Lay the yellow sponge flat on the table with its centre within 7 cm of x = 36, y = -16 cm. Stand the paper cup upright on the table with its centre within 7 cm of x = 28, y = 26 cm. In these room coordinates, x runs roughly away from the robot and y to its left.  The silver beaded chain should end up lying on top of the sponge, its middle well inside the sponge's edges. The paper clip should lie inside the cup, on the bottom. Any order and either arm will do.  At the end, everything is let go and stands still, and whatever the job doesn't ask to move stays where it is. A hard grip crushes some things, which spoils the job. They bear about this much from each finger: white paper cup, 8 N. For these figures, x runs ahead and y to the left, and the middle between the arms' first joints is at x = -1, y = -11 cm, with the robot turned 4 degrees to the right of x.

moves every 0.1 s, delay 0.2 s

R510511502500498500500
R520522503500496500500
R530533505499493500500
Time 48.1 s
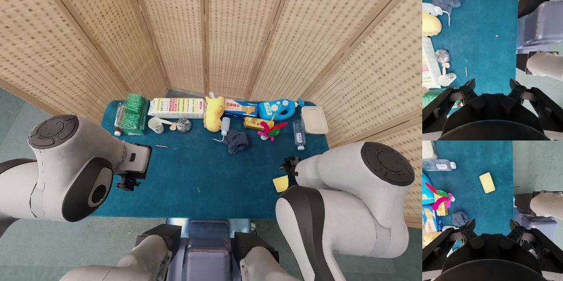C569 R563639262499600502489502401085e553556143 L438640272499600499491499400085e429556155

R537542505498492499500
R539546505498492499500
R538546506497491499500
R538545506497491498500
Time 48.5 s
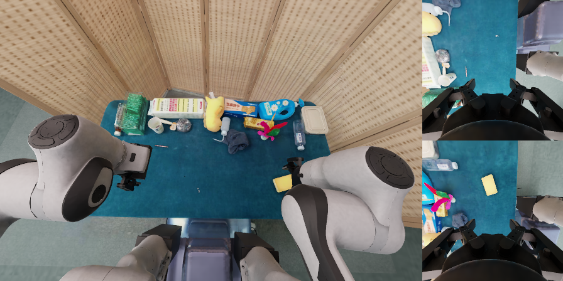C569 R569645263498600504493504400085e554555145 L438640272499600499491499400085e429556155

R538544506497491498500
R538544506497491498500
R537545505498491499500
R536547505498491499500
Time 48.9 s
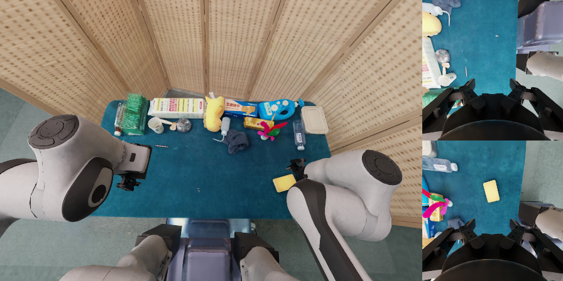C569 R579657265498600503501503400085e556551154 L438640272499600499491499400085e429556155

R535547504497491498500
R532550503497491498500
R528552503497491498500
R526553503497491498500
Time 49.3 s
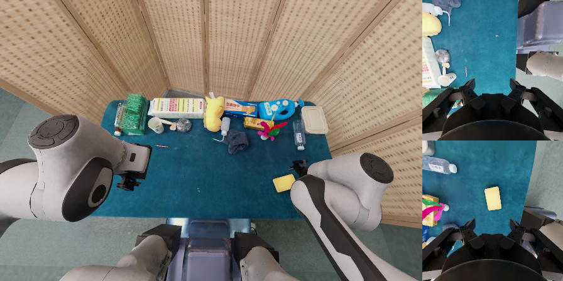C569 R590669267498600503509503400085e559549167 L438640272499600499491499400085e429556155

R522555501497490498500
R518555501497491499500
R514553500497491499500
R510542501498493500500
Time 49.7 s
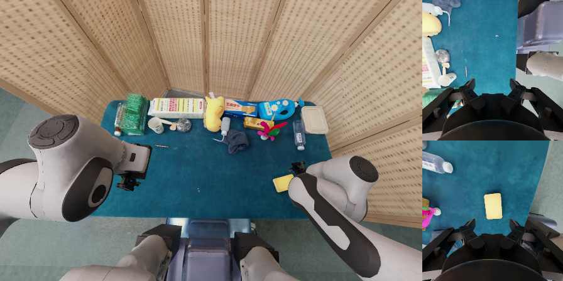C569 R595681268499600502516502401085e562548179 L438640272499600499491499400085e429556155

R506537501498495500500
R503531502499497500500
R502527503
R502524503499497501500
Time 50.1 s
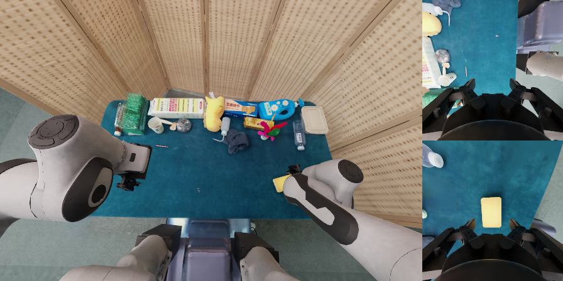C569 R598694267500600501522500402085e564549192 L438640272499600499491499400085e429556155

R502521503
R503519503
R503518503
R502518503
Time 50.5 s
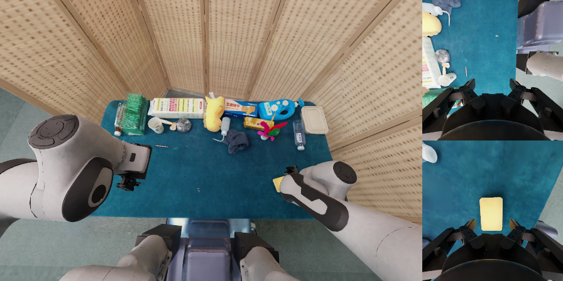C569 R599698267499600501523501403085e565550197 L438640272499600499491499400085e429556155

R501518503
R501516503
R500513504
R500511504
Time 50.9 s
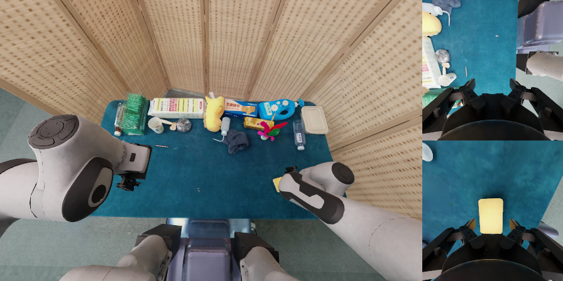C569 R599701267499600501523501403085e565551201 L438640272499600499491499400085e429556155

R499509504
R499508503
R499507503
R499507503
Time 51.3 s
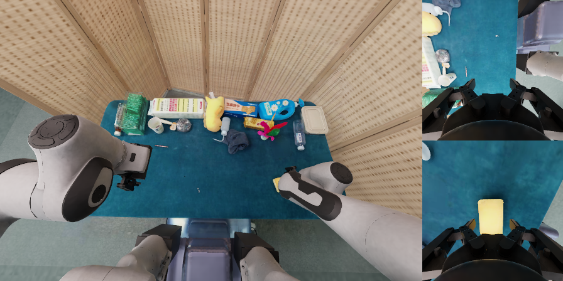C569 R599702267499600500523500403085e566552203 L438640272499600499491499400085e429556155

R499507503
R500506502
R500504501
hold
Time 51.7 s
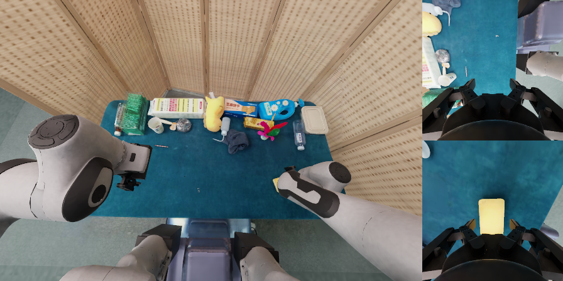C569 R599703268499600500524500403085e565552204 L438640272499600499491499400085e429556155

hold
R500497500
R500497500
R500497499
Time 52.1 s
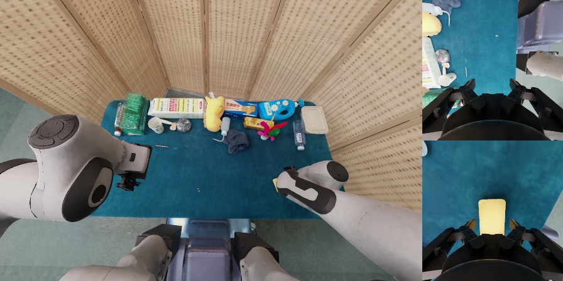C569 R599704268500600499524500403085e566553206 L438640272499600499491499400085e429556155

R499498499
R499498499
R499498499
R499498499
R499498499
R499498499
R499498499
R499498499
R499498499
R499498499
R499498499
R499499500
R498501502
R498507502
R499512502
R500517501
R502522500
R504525499
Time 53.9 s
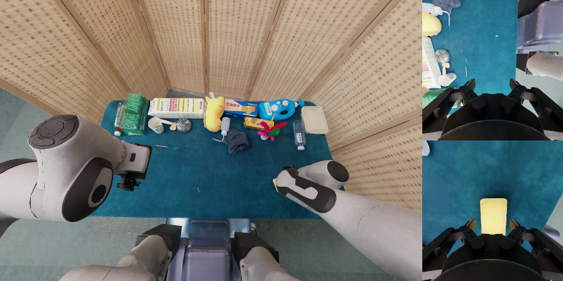C569 R598704269498600500524501403085e565553206 L438640272499600499491499400085e429556155

R505527499
R506524499
R506519500
R507515501
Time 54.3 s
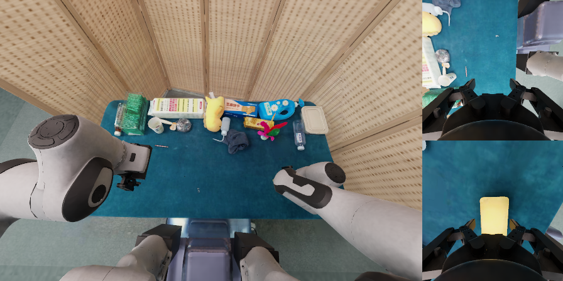C569 R597707269498600501524502403085e565554208 L438640272499600499491499400085e429556155

R507513502
R507512502
R506512503
R505511502499500498460
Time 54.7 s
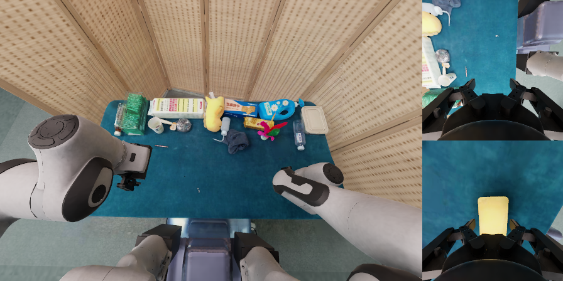C569 R598709268498600501524501403085e566555210 L438640272499600499491499400085e429556155

R504509503499500499460
R503506502499500499460
R501503502499500500460
R501500501500500500460
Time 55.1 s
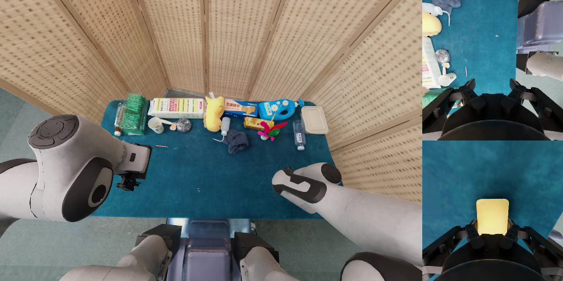C569 R599711268499600500525500403062e566556213 L438640272499600499491499400085e429556155

R501500500500500500460
R500500499500500500460
hold
hold
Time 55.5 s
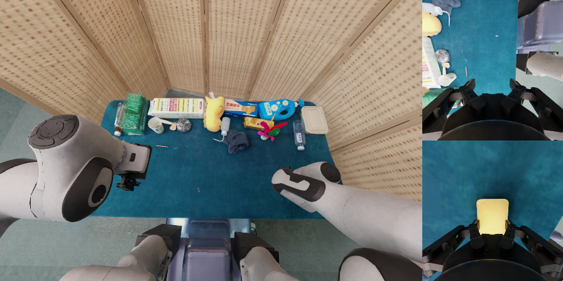C569 R599711269500600500525500403057e567556213 L438640272499600499491499400085e429556155

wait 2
R500490498
R500480498
R500466498
R499453498
R496455499
R492462499
R491473498
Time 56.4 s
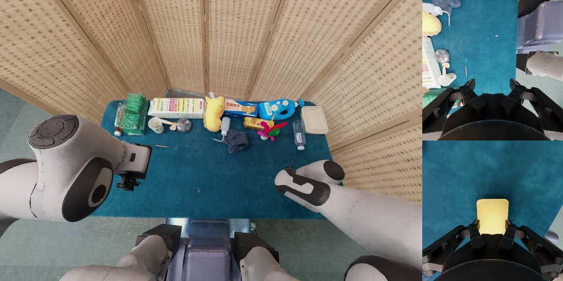C569 R601708269500600498526498403057e567555210 L438640272499600499491499400085e429556155

R490483495
R491488493
R491489493
R492488495
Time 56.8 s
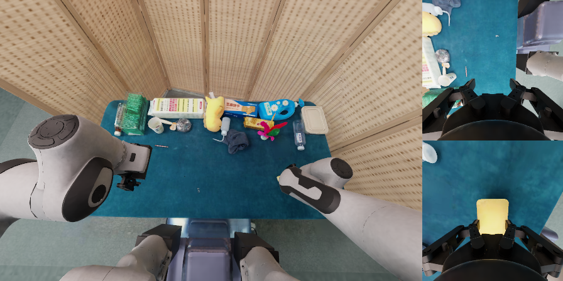C569 R601702270500600500526500403057e566553205 L438640272499600499491499400085e429556155

R494488498
R497489500
R500493501
R501497501
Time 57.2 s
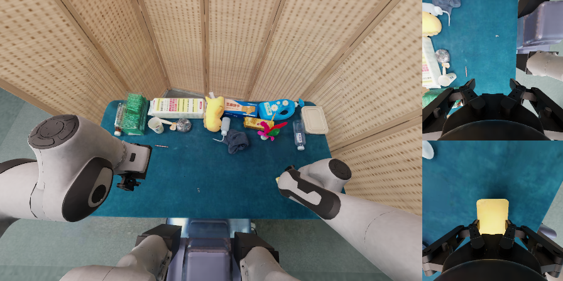C569 R599700268500600499525499403057e565552202 L438640272499600499491499400085e429556155

R502501501
R502503501
R502504501
R502504501
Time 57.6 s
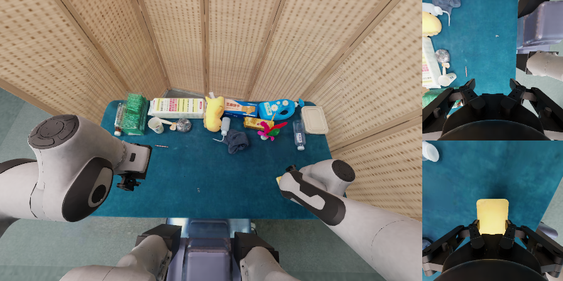C569 R599699268499600500525501403057e565551199 L438640272499600499491499400085e429556155

R502504501
R502504501
R502504501
R502504501
R502504501
R502503501
R502502502
R502501503
R502500504
R502499504
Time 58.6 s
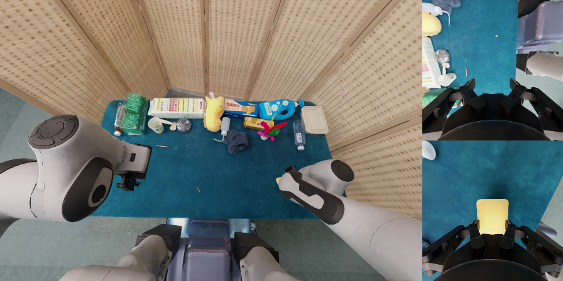C569 R598700268499600500525500403057e565551200 L438640272499600499491499400085e429556155

R501500502
hold
hold
R485500501
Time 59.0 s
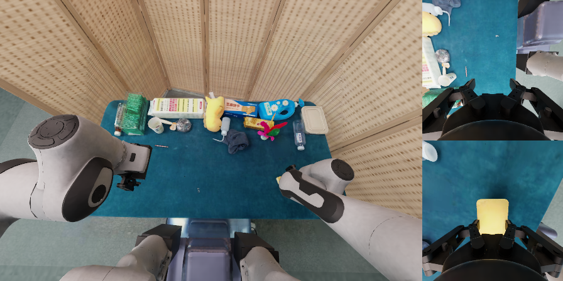C569 R599699269500600500525500403057e565551200 L438640272499600499491499400085e429556155

R470501502
R456501503
R448501501
R444500500
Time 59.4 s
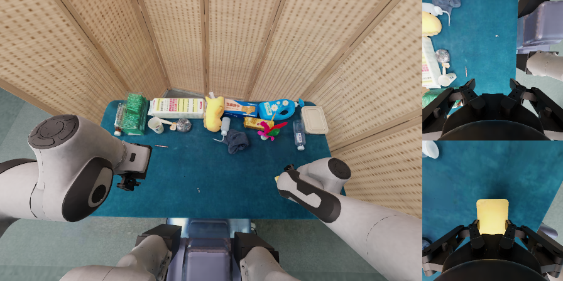C569 R596700270500600500525500403057e564551201 L438640272499600499491499400085e429556155

R445499498
R446497498
R448496497
R449494497
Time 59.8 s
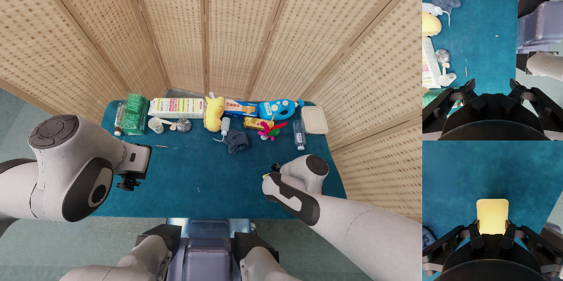C569 R580702272500600499525499403057e561551202 L438640272499600499491499400085e429556155

R449494497
R449493497
R449493496
R449494496
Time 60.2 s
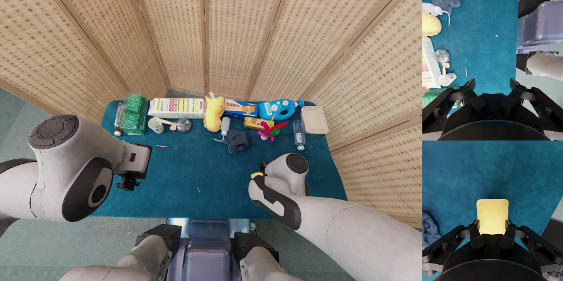C569 R565702274500600499525499403057e558551202 L438640272499600499491499400085e429556155

R450494496
R451495497
R451495498
R452496500
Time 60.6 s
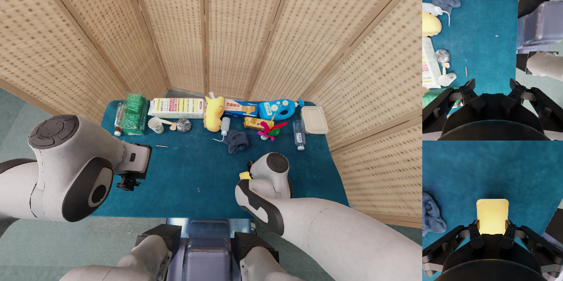C569 R550702274500600499525499403057e554551202 L438640272499600499491499400085e429556155

R452496502
R452499504
R452502504
R453505504
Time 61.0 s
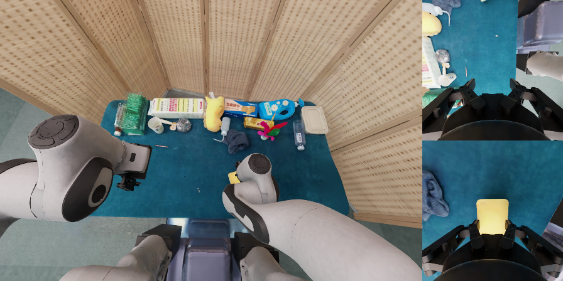C569 R535701274499600500525501403057e551552202 L438640272499600499491499400085e429556155

R467505502
R473509502
R478511502
R480512502
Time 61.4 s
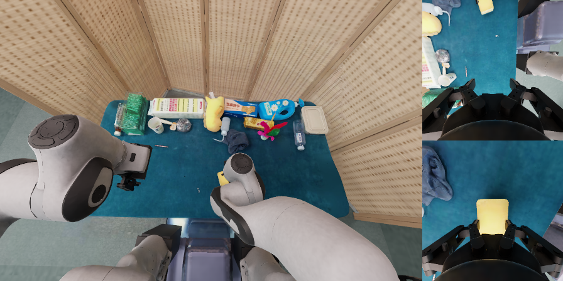C569 R522702275499600501526501403057e547553205 L438640272499600499491499400085e429556155

R480512502
R482510502
R488509502
R493509502
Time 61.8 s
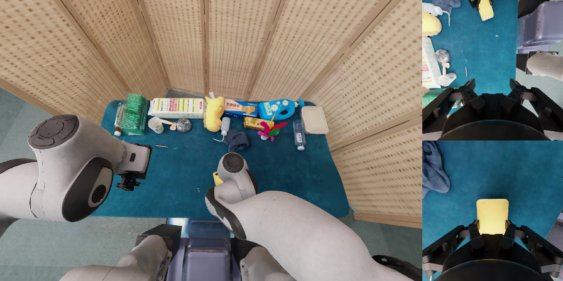C569 R516706276499600500525500403057e545555210 L438640272499600499491499400085e429556155

R496509502
R498509502
R498508501
R499508502
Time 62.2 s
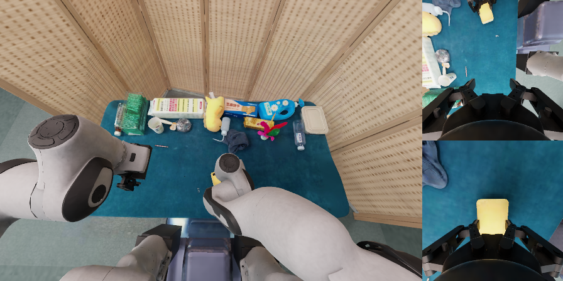C569 R514709276499600500525500403057e543556213 L438640272499600499491499400085e429556155

R499505502
R499502502
hold
R500499502
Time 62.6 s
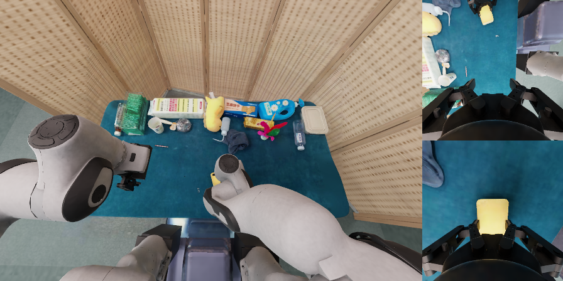C569 R514711276499600499525500403057e543557215 L438640272499600499491499400085e429556155

R500499502
hold
hold
hold
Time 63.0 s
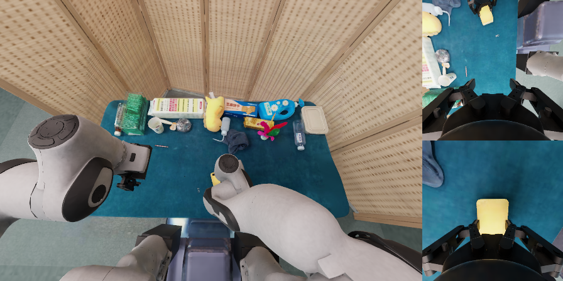C569 R514711276499600499525500403057e542558215 L438640272499600499491499400085e429556155

hold
hold
hold
hold
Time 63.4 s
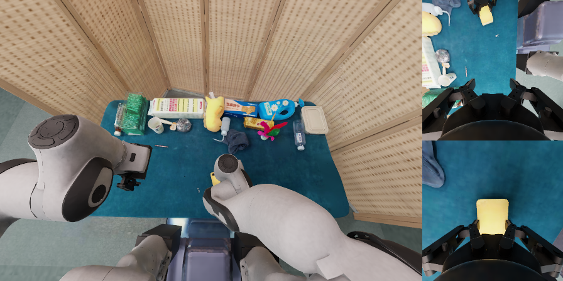C569 R514711276500600500525500403057e542558215 L438640272499600499491499400085e429556155

R500500499500500500528
R500500499500500500528
R500500499500500500528
R500500499500500500520
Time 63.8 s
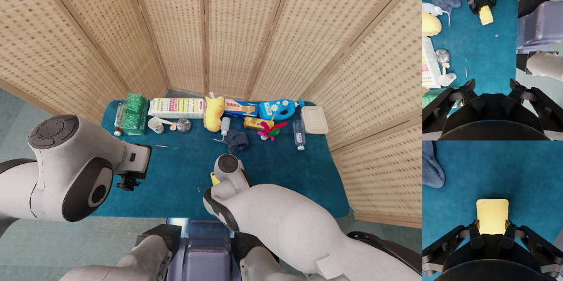C569 R514711276500600500525500403061e542558215 L438640272499600499491499400085e429556155

R500500499500500500508
hold
hold
hold
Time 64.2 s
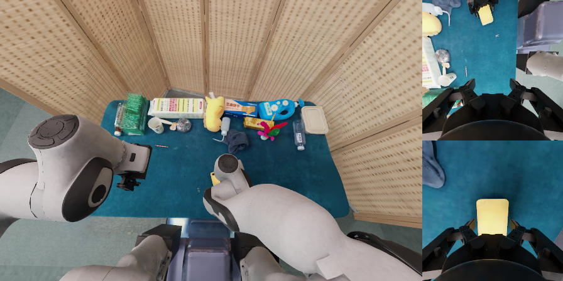C569 R514711276500600500525500403085e542557214 L438640272499600499491499400085e429556155

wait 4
R500490499
R500480499
R500460499
R500440499
R500424498
R500415496
R500414494
R501417492
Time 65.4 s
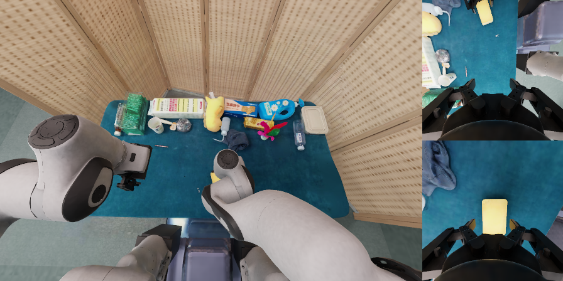C569 R514700278501600500524500403085e545553206 L438640272499600499491499400085e429556155

R501440491
R500463491
R499483491498498502500
R499495491497498502500
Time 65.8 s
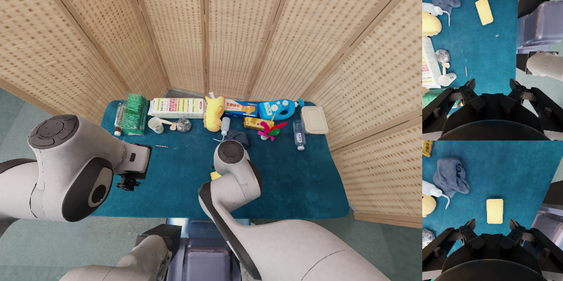C569 R514677278502600502523502403085e551549189 L438640272499600499491499400085e429556155

R499498491497498502500
R499497493498498502500
R501497496
R502496498
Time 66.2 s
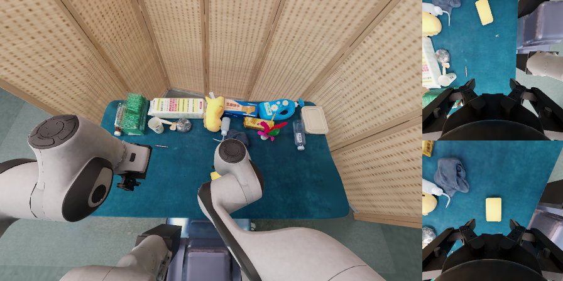C569 R513677277501600500524500403085e551548186 L438640272499600499491499400085e429556155

R503496498
R502496498
R501497498
R500498498
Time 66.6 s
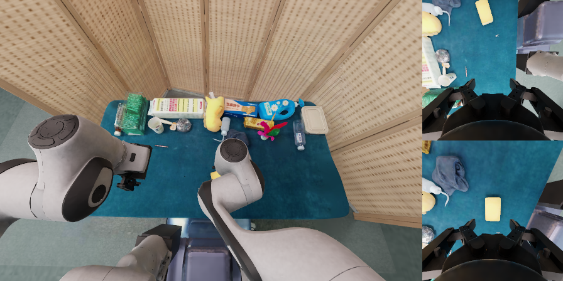C569 R514677277500600499525499403085e551548186 L438640272499600499491499400085e429556155

hold
hold
hold
hold
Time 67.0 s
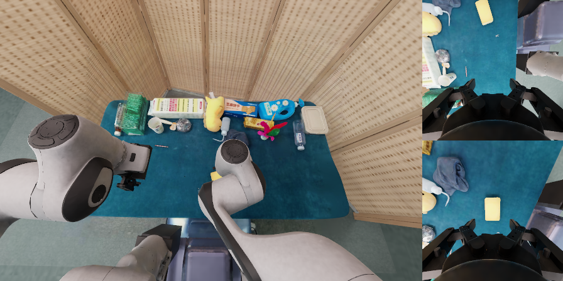C569 R514676276500600500525500403085e552548185 L438640272499600499491499400085e429556155

hold
L500500502e500499502
L500500506500503500500e501497507
L499500514500507500500e502493515
L498500524500512500500e503489526
L497502536499516500500e505484540
L495505547499520500500e506480554
L493510556498523500500e507478567
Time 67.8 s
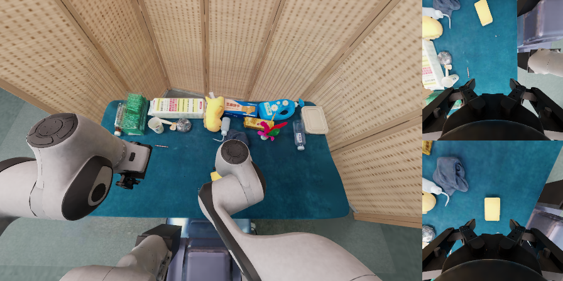C569 R514676276500600500525500403085e552548185 L438639275499600500485500401085e429555157

L490515564497526500500e507479577
L488520570497528500500e507482585
L487526574497530500500e506487591
L486532577497532500500e504493595
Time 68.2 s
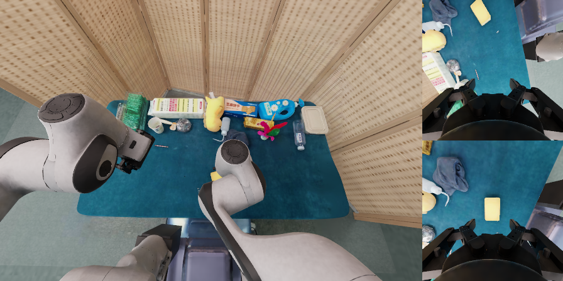C569 R514676276500600500525500403085e552548185 L437640288499600502462501407085e430551170

L485537578497533500500e502499596
L484543579497533500500e500507597
L483548577498533499500e498514595
L481553575498533499500e497520592
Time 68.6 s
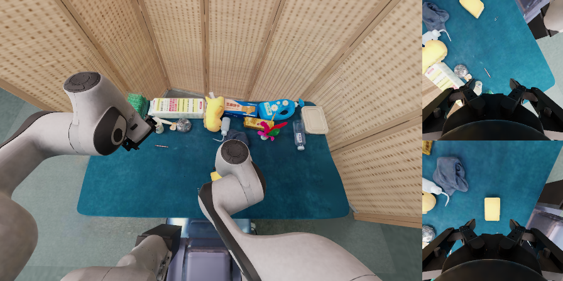C569 R514676276500600500525500403085e552548185 L434648308499600501435500424085e431548193

L481556571498533499500e496526587
L481558566499531499500e494530582
L483558560499529499500e493534575
L485557554500527499500e493535567
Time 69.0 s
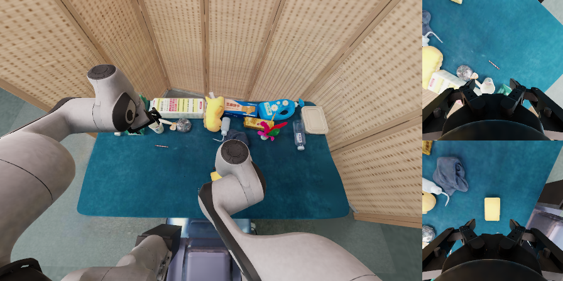C569 R514676276500600500525500403085e552548185 L428662327499600500413499450085e431552217

L487554547500525499500e492535558
L489549541500522498500e493534550
L490542534500519498500e493530541
L492533527500515498500e494525532
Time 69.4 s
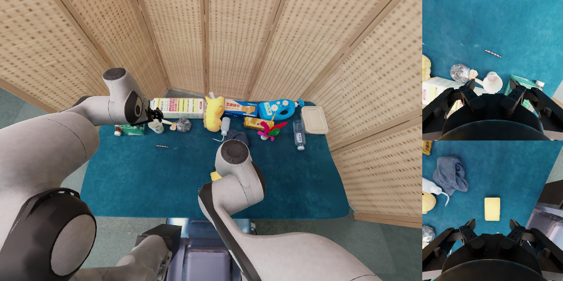C569 R514676276500600500525500403085e552548185 L423678341499600500403499475085e430561235

L495523520500510498500e495519522
L498513514501506498500e496512514
L500506510501504498500
L501503508501502498500
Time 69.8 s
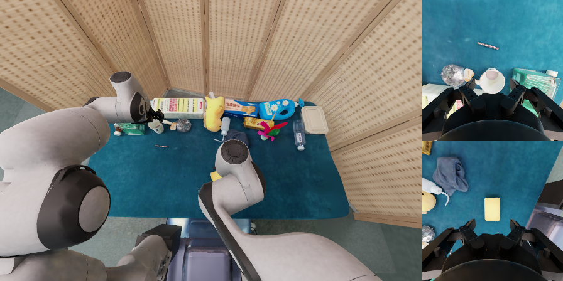C569 R514676276500600500525500403085e552548185 L421688347499600499401498488085e429567243

L501503506
L501503505
L501504505
L501504504
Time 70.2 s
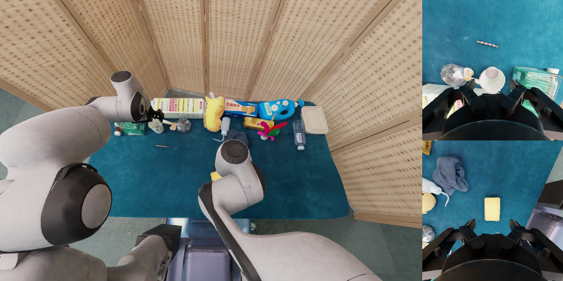C569 R514676276500600500525500403085e552548185 L421688348499600499401498490085e429568244

L501504504
L501503503
L501502502
hold
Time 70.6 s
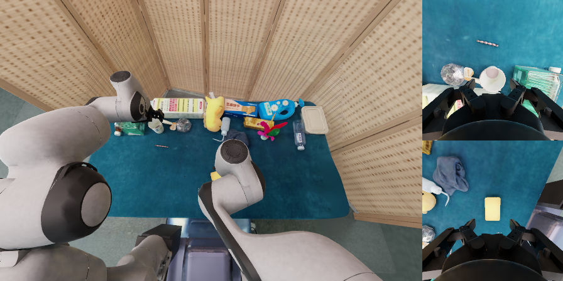C569 R514676276500600500525500403085e552548185 L421688349500600499400500491085e428568245

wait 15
L500510499
L500518499
L500521500
L500525500
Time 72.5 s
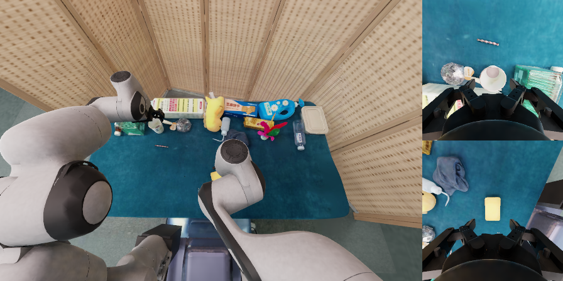C569 R514676276500600500525500403085e552548185 L421690349500600500400500491085e428569246

L499526501
L499524501
L499521501
L499518501
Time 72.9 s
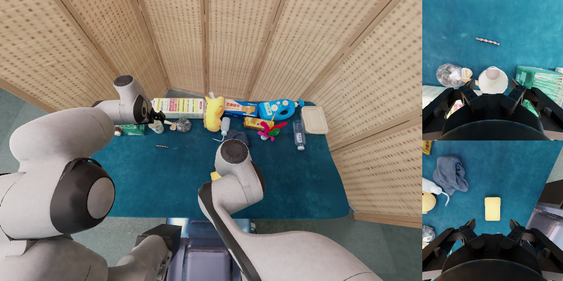C569 R514676276500600500525500403085e552548185 L421695349500600500400500491085e428571248

L499513501
L499512501
L499513502
L499514502
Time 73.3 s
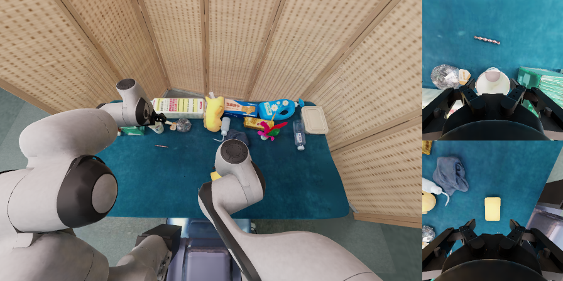C569 R514676276500600500525500403085e552548185 L421698349500600499400500491085e428573249

L499513502
L499511502
L499508502
L499506502
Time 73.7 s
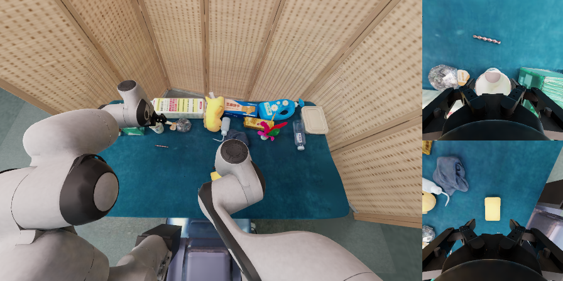C569 R514676276500600500525500403085e552548185 L421700349500600500400500491085e428573250

L499505502
L499503502
L499502502
L499500502
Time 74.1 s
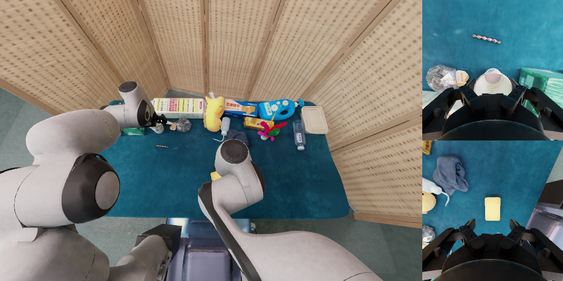C569 R514676276500600500525500403085e552548185 L421702349500600500400500491085e428574251

L499500502
hold
hold
hold
